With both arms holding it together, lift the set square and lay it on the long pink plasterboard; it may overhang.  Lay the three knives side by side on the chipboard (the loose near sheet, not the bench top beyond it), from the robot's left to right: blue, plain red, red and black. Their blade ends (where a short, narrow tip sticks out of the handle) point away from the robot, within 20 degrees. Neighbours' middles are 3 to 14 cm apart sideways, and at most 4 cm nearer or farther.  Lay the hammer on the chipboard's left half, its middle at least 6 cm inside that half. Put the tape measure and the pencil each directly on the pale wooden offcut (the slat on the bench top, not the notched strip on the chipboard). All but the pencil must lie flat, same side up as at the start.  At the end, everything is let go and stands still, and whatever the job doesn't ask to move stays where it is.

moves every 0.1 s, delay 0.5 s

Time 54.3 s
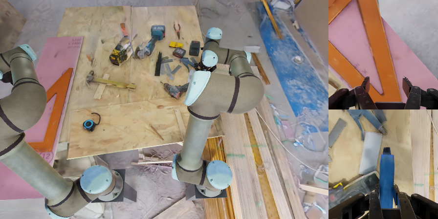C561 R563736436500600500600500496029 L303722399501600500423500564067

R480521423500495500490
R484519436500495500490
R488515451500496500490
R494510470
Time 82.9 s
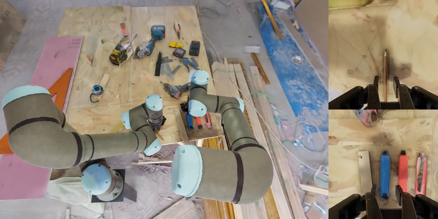C561 R542740372500600499599500513040 L491757352500600500577500564031

hold
L500501500
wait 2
L500501500
hold
L500501500
L499501499
L499501499
L500501500
L501501500
hold
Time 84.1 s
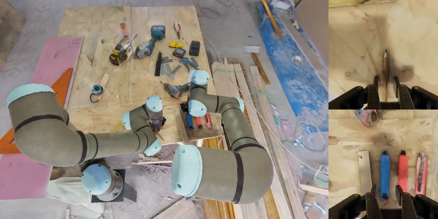C561 R542740372500600499599500513040 L491758352500600500577500564031

hold
L500501500
hold
L500502500
hold
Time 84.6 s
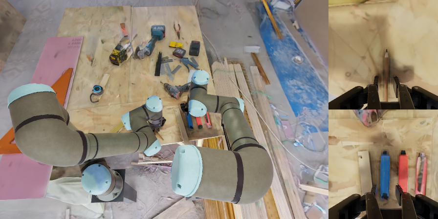C561 R542740372500600499599500513040 L491759352500600500577500564031

hold
L500501500
hold
hold
L500501500
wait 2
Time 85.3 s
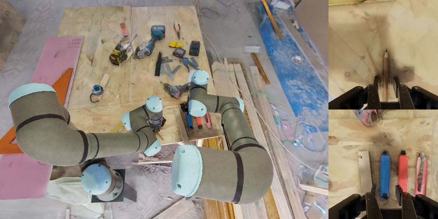C561 R542740372500600499599500513040 L491759352500600500577500564031

L500501500
hold
L500501500
L500501500
hold
L500500500
hold
L500499500
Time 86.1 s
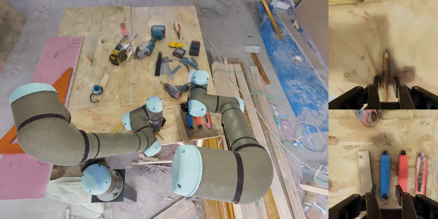C561 R542740372500600499599500513040 L491760352500600500577500564031

L500498499
L500497499
L500497500
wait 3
L501499501500500500470
L501499500500500500470
L500500500500500500471
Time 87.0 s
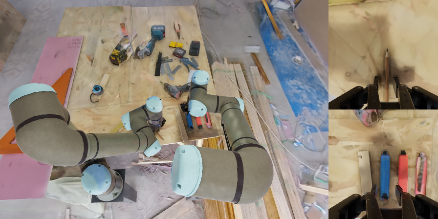C561 R542740372500600499599500513040 L491759351500600500577500564031

L500500500500500500487
L500500500500500500494
L500500500500500500494
L500500500500500500494
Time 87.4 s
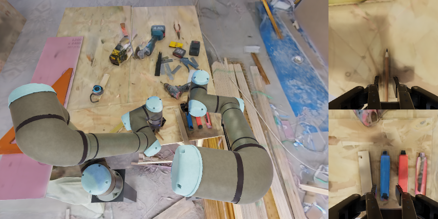C561 R542740372500600499599500513040 L491759352500600500577500564021

hold
hold
hold
hold
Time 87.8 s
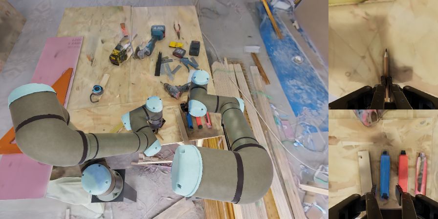C561 R542740372500600499599500513040 L491759352500600500577500564006

L500484500
L500468500
L497455504500508500495
L493456508500516500494
L484455516501522500495
L477456522501522499495
L483472517500514500495
L493488508500506500495
hold
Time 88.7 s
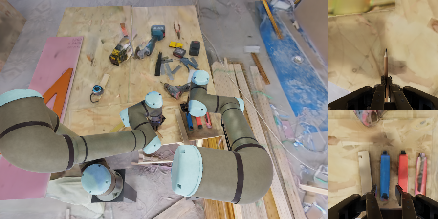C561 R542740372500600499599500513040 L490748352500600500580501560006

hold
hold
hold
L499499504
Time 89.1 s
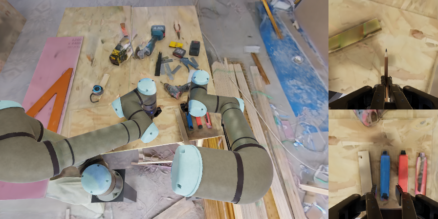C561 R542740372500600499599500513040 L485735359500600500592500540006

L497497516
L493494536
L487493557499501500495
L477494575
L464496588499502500495
L448500598500503500495
L431505603500503500495
